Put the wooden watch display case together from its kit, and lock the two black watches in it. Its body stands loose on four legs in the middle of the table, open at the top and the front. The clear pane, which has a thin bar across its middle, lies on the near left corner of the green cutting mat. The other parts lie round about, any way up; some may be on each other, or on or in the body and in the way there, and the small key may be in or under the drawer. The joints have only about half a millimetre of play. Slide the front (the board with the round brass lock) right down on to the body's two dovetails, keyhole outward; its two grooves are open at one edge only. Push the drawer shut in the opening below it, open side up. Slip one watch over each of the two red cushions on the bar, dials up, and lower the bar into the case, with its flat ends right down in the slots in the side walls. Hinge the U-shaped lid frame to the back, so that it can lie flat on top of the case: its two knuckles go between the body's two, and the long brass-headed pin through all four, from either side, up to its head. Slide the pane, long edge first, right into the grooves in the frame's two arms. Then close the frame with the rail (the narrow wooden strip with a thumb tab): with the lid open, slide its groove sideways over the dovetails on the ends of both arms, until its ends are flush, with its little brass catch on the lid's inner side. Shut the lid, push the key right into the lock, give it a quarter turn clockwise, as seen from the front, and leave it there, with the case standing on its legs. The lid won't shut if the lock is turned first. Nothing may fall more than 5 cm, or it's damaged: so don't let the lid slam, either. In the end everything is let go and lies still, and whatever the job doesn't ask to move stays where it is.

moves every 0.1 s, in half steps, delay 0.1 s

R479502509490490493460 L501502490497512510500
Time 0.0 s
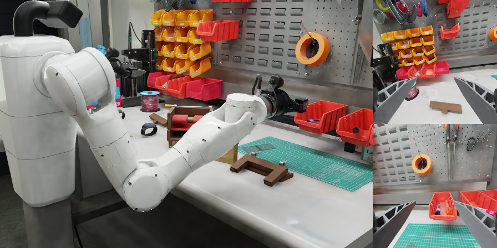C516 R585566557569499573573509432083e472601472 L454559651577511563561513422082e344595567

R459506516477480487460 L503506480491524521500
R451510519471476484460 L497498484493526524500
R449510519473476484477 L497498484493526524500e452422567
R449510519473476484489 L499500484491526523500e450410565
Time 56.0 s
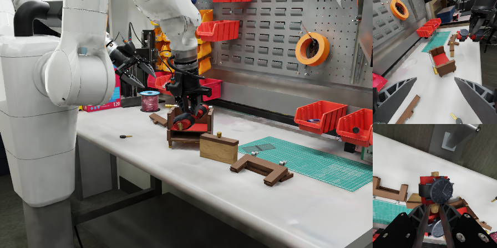C516 R504581544509598519417497555016e452466478 L466565612574563477456520413082e354484585

R492520506500520502490 L480494541491486513500
R485524513502532502490 L469494550485482519500
R488520505500520502490 L480494541493486512500
R479496517504516506490 L480498539493486512500
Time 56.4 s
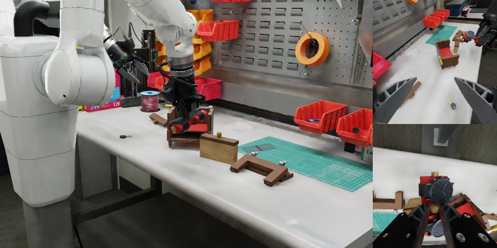C516 R502585547509598519428493569016e447467486 L461564621569569480464509407082e355484585

R464478540513524511490 L471500546487482517500
R472478536510518507490e497496486 L477498543491486513500
R484474539510516507490e517494477 L489500521496494506500
R483464557519520513490 L496502502
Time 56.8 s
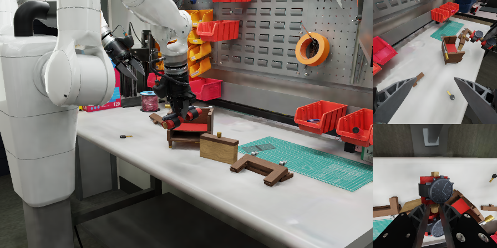C516 R496582553507597524439485578016e444468487 L457564629565574482473501404082e358483585

R489470549517514509490 L500500498e492506504
R499472544514516505490 Le492506504
R503466556517522509490e517498491 L502498498
R507470546514516505490e527498484
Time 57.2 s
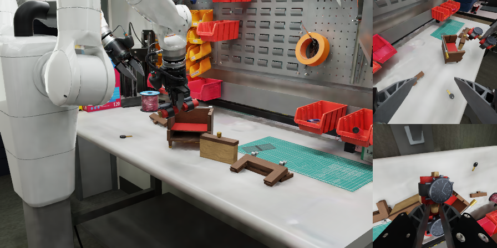C516 R494576563504594534452472583016e445467486 L456564629564575482473500404082e358484586

R507474550516518507490
R511472557519524511490
R512478541512516505490
R516490535508520508490
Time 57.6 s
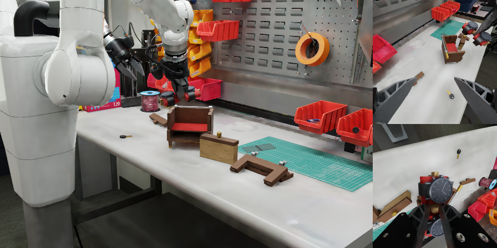C516 R496570574504589545466459585016e448467486 L456564629564575482473500404082e358484586

R517496547513528513490e527506514
R521502551513530515490e537508514
R515510545513530517490
R519514543511532517490
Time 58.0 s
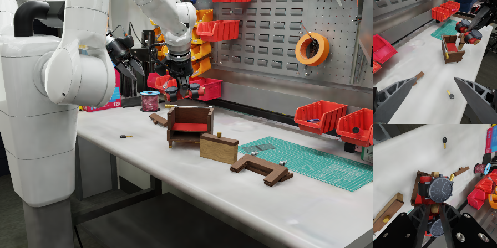C516 R499569583506586551487450586016e452469488 L456564629564575482473500404082e358484586

R522518539509532516490
R516512525506518508490
R507520512502508504490
R506526508502506504490
